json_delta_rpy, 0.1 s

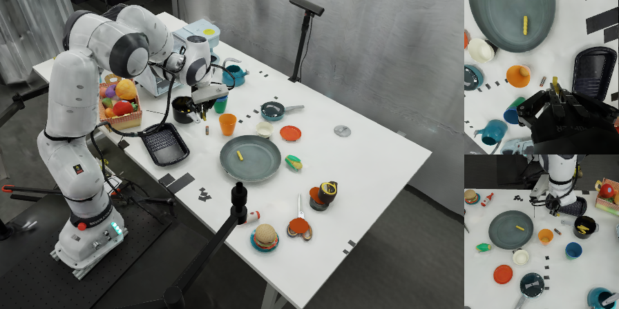R 577 20 137, 0 0 -100, -86 50 0, 11. Camera -273 -717 1110, 56 39 -74, 57 -82 0

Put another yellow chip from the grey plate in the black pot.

{"arm": {"position": {"x": 4.1, "y": 13.6, "z": 0.4}, "grip": 0.00}}
